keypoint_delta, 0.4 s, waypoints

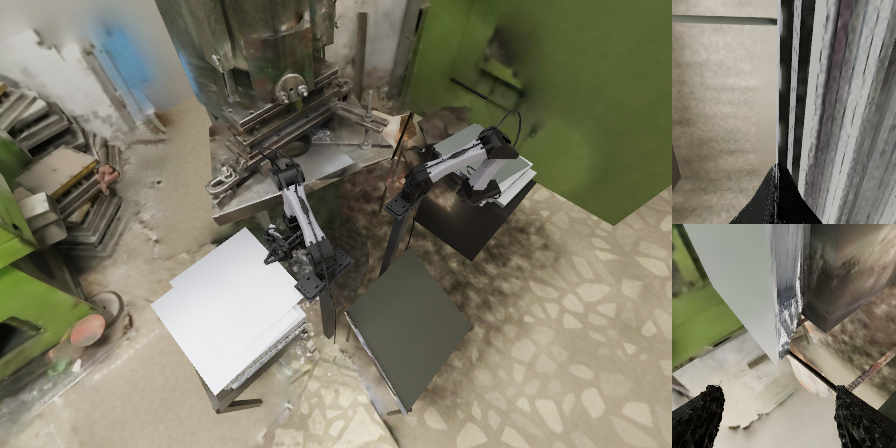R 615 1168 957, 18 50 85, -52 78 -35, 63. L -248 1059 503, -72 4 -69, 3 100 3, 1. Camera 1358, 0 85 53, 100 0 0

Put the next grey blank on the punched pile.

R500500500502497502498503499 L429472519505509498503519498
